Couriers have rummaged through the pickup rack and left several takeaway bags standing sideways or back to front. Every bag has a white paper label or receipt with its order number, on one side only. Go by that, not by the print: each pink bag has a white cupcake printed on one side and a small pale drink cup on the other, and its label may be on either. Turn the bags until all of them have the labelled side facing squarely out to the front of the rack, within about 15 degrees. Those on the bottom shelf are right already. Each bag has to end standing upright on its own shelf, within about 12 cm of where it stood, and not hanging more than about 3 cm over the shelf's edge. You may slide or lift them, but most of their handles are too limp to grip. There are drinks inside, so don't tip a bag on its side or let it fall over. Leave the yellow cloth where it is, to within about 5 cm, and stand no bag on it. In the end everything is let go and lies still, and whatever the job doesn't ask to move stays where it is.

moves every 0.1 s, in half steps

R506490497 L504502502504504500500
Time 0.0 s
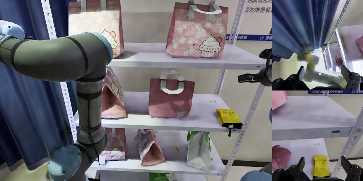C529 R627576413513554583599499485088 L358581457511588547598497482088

R513480492 L510506503510506499500
R511480493 L510506503510506499500
R515472492500502500491 L519508506516510498500
R517468492500502500491 L527512507520512498500
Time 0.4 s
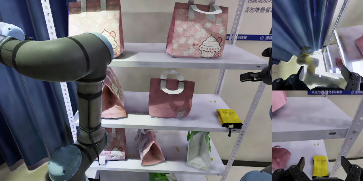C529 R628574412513554583599499485088 L359582457513586550598497479088

R521464489500504502491 L533516510524516495500
R517470492 L529514509522514495500
R517468492 L531516510524514495488
R517466492498504500500 L533516510526514495488
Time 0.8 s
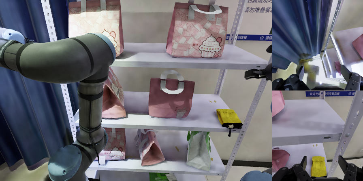C529 R631570411514554583599499483079 L363584459518581557596498473088

R519462492 L538518512527516493488
R515468494 L531514508524514495490
R517466494498504500500 L533514508523514493495
R517464494500506500500 L535516508525516493500
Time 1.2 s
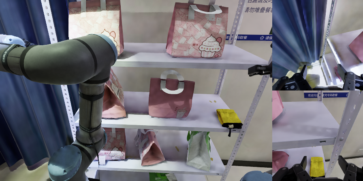C529 R633566410516555582598499482079 L367586460523574563594498467076

R519460494500506500500 L537518510527516493500
R515466494 L531514508523514493500
R516464496500508500490 L533516510523514493490
R512462499498508500490 L533516510525514491490
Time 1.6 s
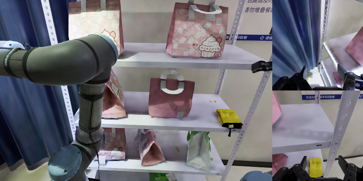C529 R635562410518555582598499480079 L371588461530566569592499461076

R512458501498512502490 L537518510527516491490
R508464503498510502490 L531514508521514491490
R508462503500510502500 L533516508523514491500
R507460505500512500500 L533516510523514489500
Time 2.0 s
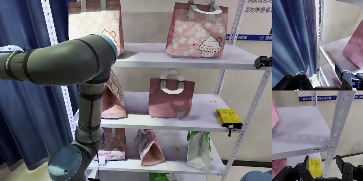C529 R636558410521555581597500475069 L375590462537558573589500455066

R507458505500512500500 L537520510525514487500
R507464505500512500500 L529516509521512489500
R504468503500510500500 L531516508521512487490
R504472503500508500500 L533516510523512487490
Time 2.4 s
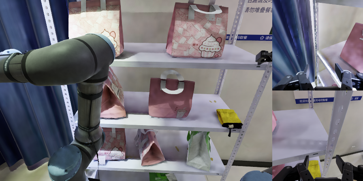C529 R637554410524555580596499471069 L379592463543550575587500451066

R504472503498508500500 L537518510524514485490
R502478502498506500500 L531516508521512487490
R495476507500508500491 L531516508521512487500
R487472510500510500491 L531518510520512485500
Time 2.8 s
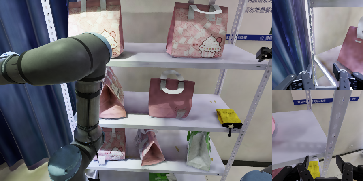C529 R637550411527556578595499468069 L384594464550540577584500445055

R479468513502512500491 L536520512522514483500
R481472510502512500490 L529516511518512486500
R477472511502512500500 L531516510520512485490
R475472511502512500500 L533516510520512485490
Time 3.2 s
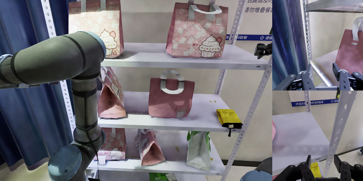C529 R635547412531556577593499463060 L388596465557530577581499441055

R471470514502512500500 L536516512522514483490
R477474511502510500500 L529514511518512486490
R473476511504508500500 L529514511518512486500
R469480512504508500500 L532516512520514485500
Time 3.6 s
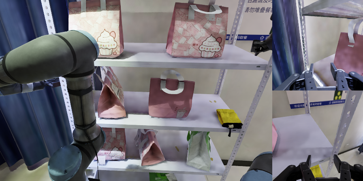C529 R632545413534555576591500459059 L391598466562521576578499437045

R463480512504508500500 L534518514520514483500
R469484512504506500500 L527514511516512486500
R465484510504506500491 L530516513514512486488
R463486510504504500491 L530516513513512488488
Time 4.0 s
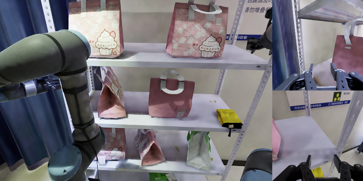C529 R628543415537554576590500456059 L396601468567510573574499432045

R459486511504504498491 L534518514513514488488
R455486511506504497490 L536520514513516488490
R463488510 L530516513511514491495
R467490510506502497500 L532518512507514493489
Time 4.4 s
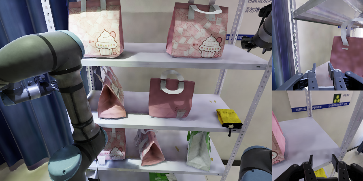C529 R624541416538553576589500455050 L399603469571504570570500428033

R469490508506500497500 L534518512505512495489
R467492508506500497500 L536520514504514498489
R467492508506500497500 L538522514502514498490
R465492508506500497500 L540522515502514498495
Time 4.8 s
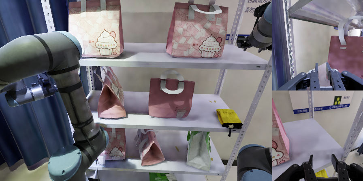C529 R619540417539550577589500454049 L404605471576501565565500424022

R465492508506500497500 L540522515502516498500
R465492508506500497500 L540522515502516500500
R471492508 L534518512502514500500
R470492506506500497490 L534518512500512500489
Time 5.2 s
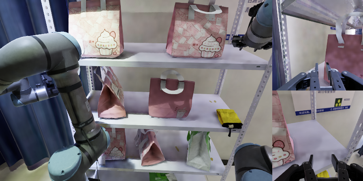C529 R615540418540548578589500454049 L409608473580500560560500420022

R468492506506500497490 L536518514500512500489
R466492506508498497489 L538520514500512500489
R464492506508498497490 L540520515500512500490
R465492508508498497500 L540520515500512500500
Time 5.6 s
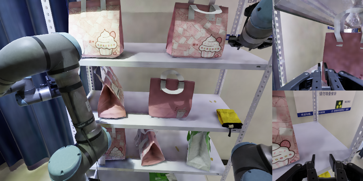C529 R612539418540545579589500455039 L413610474582500557557500418011

R463490509508498497500 L542520515500512500500
R463490509508498497500 L542520515500512500500
R463490507508498497500 L542522515500512500500
R468492506506498497500 L536518512500510500500
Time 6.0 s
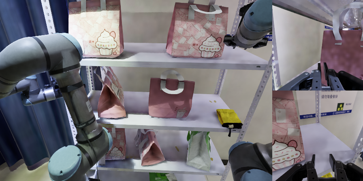C529 R607538419540542581589500455039 L418612476585500552552499415011

R466492506506498497492 L536518512500510500489
R463492507507498495492 L536518514500510500489
R459490507507496495492 L538518514500512500489
R455490507509496495490 L540518515500512500490
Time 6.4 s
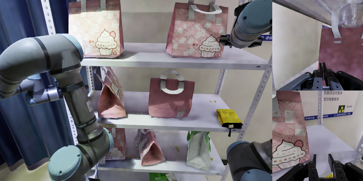C529 R603537420540540583590500456032 L423615477587500549549499413003

R451488508509494495500 L542520515500512502500
R451488508510494497500 L542520515502512502500
R449488508510494497500 L542520515502512500500
R448488506510496497500 L542520515500512500500
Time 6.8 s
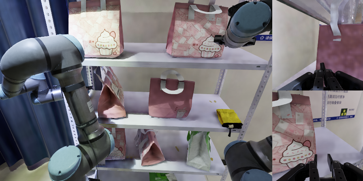C529 R598536421539536585591500458029 L428617479590500544544500410000

R458490505508496497500 L536516512500510500500
R458490505508496497494 L525512509500506500500
R458490505508496497494 L515508506
R454490505508494497494 L507504505
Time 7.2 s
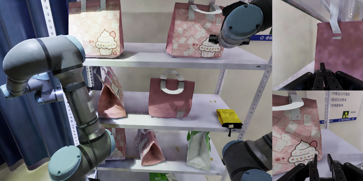C529 R592535421538532587592500460027 L431619480591500541541500409000

R452490506510494497490 L502502504
R450490504510494497500
R450488504510494497500
R448488504510494497500
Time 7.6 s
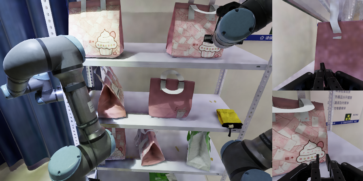C529 R587534422536528589592500462019 L432619480591500541541499409000

R448488504509494495500
R456490503508494497500
R456490503508494497500
R456490503508494497500
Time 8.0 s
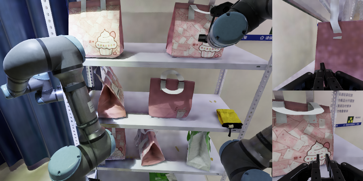C529 R582533422535525590593500464019 L432619480591500541541500409000

R454490504508494497500
R452490504510494497500
R450490502510494497500
R450490502510494497500
